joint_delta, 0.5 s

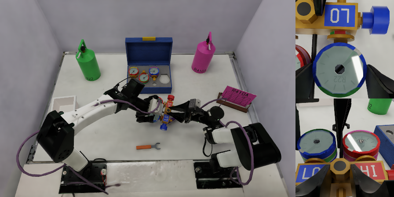R joints 13 79 11 79 -61 -1, 235 -100 160, 27 96 9, 95 -28 17, 22. L joints -45 90 67 -32 38 54, 224 -18 142, -9 -77 -63, -95 25 -18, 58. Camera -173 20 939, 52 -1 -85, -2 -100 0

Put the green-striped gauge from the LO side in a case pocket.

R503500500503500500478 L529490505452514541459
